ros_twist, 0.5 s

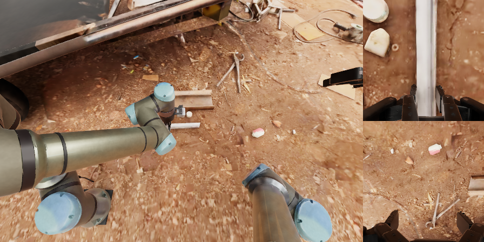R 371 -458 417, 46 1 -89, -1 100 1, 88. L 400 90 20, 0 3 -100, -100 -6 0, 31. Camera 70 4 759, 44 1 -90, 2 -100 0

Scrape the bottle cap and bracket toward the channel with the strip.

right_twist: {linear: {x: 0.000, y: 0.000, z: 0.000}, angular: {x: 0.00, y: 0.00, z: 0.00}}
right_gripper: {position: 0.088}
left_twist: {linear: {x: -0.008, y: -0.001, z: -0.005}, angular: {x: -0.01, y: 0.00, z: 0.00}}
left_gripper: {position: 0.048}
